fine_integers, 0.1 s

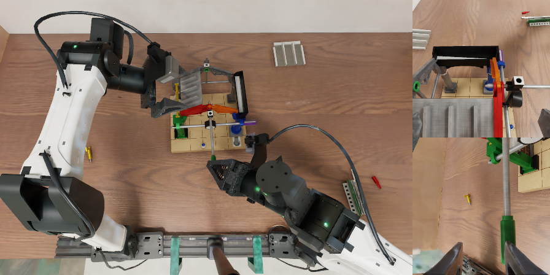R 186 7 230, 49 72 -49, 5 -59 -81, 32. L 364 87 271, 9 -86 -50, -100 -9 -2, 92. Camera 62 32 784, 33 -1 -94, 0 -100 0
18623,651,22968,-21322,2229,-5855,3186,36426,8667,27137,16588,-15364,9796,9177

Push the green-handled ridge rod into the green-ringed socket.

18319,351,21184,-21671,2259,-5722,3180,36654,8774,26638,16523,-15164,9737,9236
